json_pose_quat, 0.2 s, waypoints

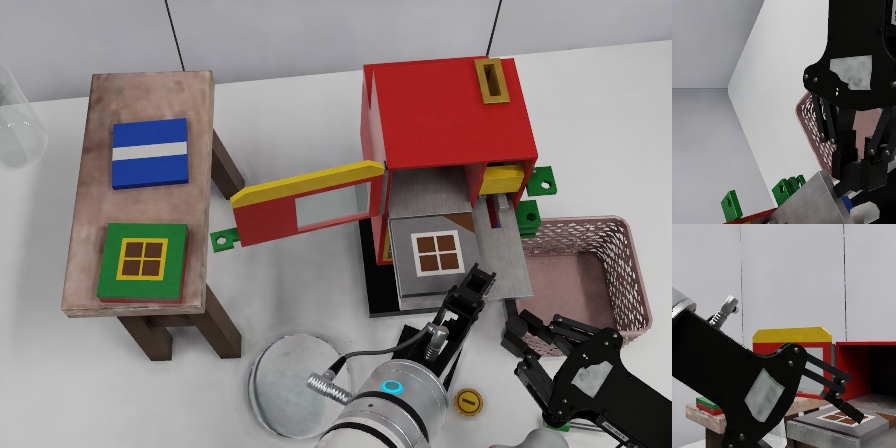R 310 -99 219, 73 68 -3, 68 -73 0, 18. L 332 -51 234, 63 -51 -59, -46 37 -81, 47. Camera 109 81 834, 46 -6 -88, -12 -99 0
{"right": {"position": [0.310, -0.099, 0.219], "rotation": [0.254, -0.669, -0.263, -0.648], "gripper": 0.018}, "left": {"position": [0.332, -0.051, 0.234], "rotation": [0.197, -0.384, 0.804, -0.410], "gripper": 0.047}}

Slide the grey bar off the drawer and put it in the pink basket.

{"right": {"gripper": 0.000}, "left": {"position": [0.345, -0.064, 0.231], "rotation": [0.196, -0.385, 0.803, -0.410], "gripper": 0.048}}
